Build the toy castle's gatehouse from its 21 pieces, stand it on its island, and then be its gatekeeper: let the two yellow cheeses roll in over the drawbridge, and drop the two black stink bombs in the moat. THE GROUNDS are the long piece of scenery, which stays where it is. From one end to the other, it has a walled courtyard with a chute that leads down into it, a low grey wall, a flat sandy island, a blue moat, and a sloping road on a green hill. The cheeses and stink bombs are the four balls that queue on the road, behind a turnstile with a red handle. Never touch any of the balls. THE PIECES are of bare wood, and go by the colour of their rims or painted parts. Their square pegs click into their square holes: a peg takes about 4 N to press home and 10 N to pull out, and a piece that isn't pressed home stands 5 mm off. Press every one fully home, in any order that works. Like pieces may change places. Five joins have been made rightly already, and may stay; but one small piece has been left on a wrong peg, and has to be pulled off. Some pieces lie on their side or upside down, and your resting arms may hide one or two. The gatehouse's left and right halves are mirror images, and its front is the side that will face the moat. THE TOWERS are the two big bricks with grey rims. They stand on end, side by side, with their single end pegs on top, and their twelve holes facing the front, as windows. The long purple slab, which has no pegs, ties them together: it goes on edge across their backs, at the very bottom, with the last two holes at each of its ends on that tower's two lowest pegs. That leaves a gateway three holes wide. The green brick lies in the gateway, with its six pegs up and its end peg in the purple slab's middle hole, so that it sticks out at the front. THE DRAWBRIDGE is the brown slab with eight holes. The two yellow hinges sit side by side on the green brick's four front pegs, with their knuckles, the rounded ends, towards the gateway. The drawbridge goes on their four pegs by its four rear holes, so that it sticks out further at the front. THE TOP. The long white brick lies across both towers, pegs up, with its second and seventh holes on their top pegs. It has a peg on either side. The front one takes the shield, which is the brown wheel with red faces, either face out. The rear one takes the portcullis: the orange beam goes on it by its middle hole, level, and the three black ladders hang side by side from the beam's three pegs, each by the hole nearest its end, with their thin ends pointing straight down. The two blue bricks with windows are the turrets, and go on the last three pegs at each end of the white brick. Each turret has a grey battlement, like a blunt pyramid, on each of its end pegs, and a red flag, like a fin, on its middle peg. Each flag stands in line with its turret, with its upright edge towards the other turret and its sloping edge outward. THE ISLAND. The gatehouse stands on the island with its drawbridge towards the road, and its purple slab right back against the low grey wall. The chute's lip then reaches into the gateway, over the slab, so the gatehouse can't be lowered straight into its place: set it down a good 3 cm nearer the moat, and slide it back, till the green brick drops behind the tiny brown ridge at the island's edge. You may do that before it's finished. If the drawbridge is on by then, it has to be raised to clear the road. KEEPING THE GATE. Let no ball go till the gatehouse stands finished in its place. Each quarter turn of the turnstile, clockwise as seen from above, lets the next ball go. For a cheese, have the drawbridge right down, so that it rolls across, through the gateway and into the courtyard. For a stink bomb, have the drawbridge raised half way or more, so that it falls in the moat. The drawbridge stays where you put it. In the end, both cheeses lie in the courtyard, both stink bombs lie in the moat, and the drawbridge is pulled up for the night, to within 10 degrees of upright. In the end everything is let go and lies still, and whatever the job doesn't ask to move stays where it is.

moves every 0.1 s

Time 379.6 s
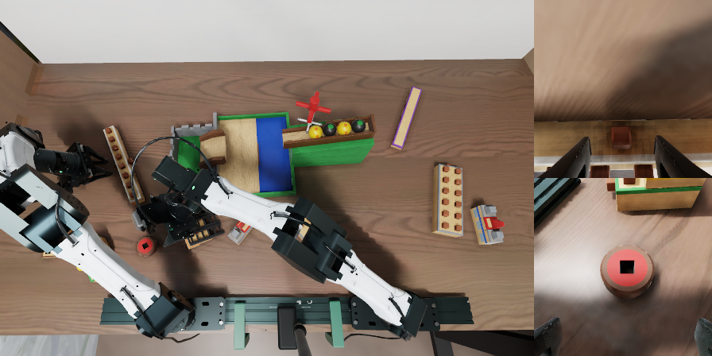C570 R428688289435565461449500586077 L383695335543587524454499589039

L507509502
L508510503
L508509502
L507509502
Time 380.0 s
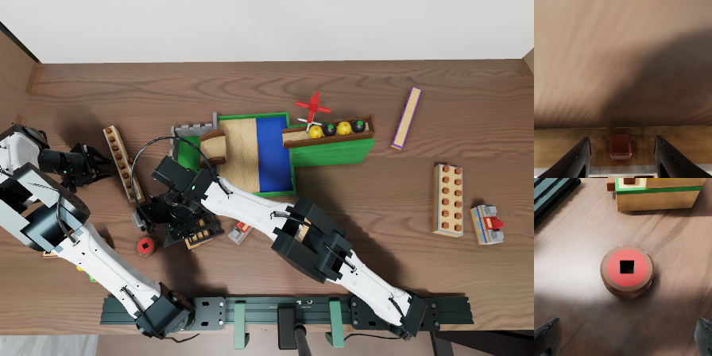C570 R428688289435565461449500586077 L384697336543587524454499589039

L507509502
L506508501
L506506500
L505505500
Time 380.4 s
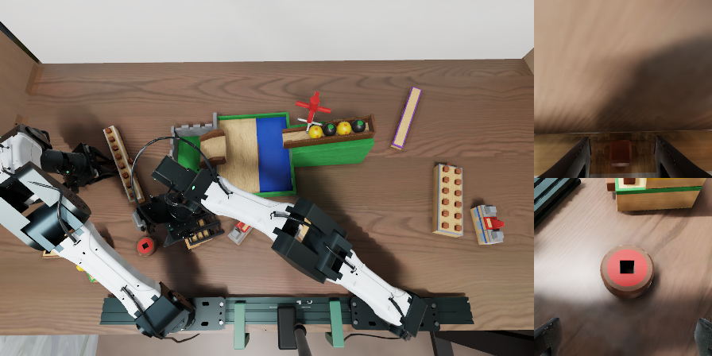C570 R428688289435565461449500586077 L385698337543587524454499589039

L504504500
L504504500
L504504500
L504504500
L504504500
L504504500
L503504500
L502503500
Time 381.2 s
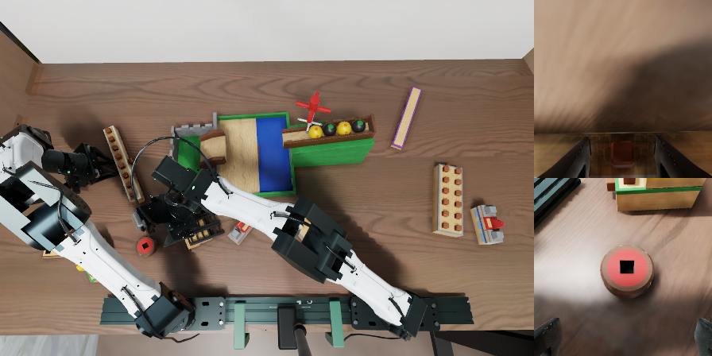C570 R428688289435565461449500586077 L385699337544587523454499589039

L501503500
L501503500
L502503500
L503503501
L503502501
L502502500
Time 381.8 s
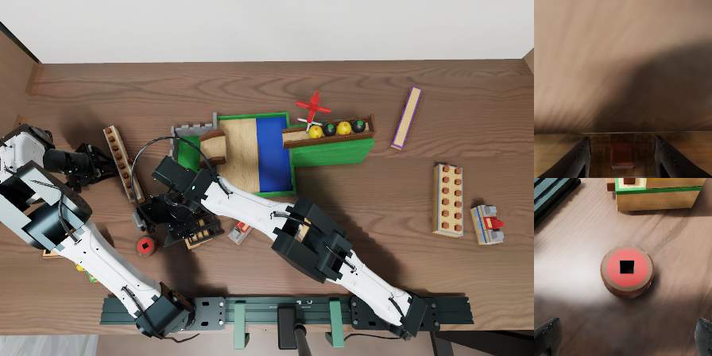C570 R428688289435565461449500586077 L386699337544587523454499589039

hold
hold
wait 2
L500501500500501500461
L500501500500501500461
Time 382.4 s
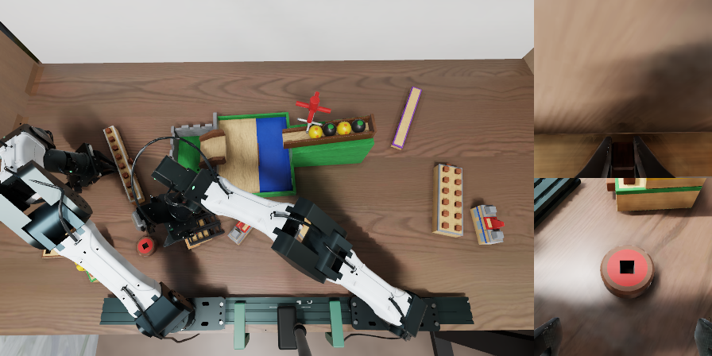C570 R428688289435565461449500586077 L386699337544587523454500589013

L500501500500500500487
L499501500500500500488
L500501500500501500488
hold
L499492500
L499483501
L493470512507503503490
L486458524513504506490
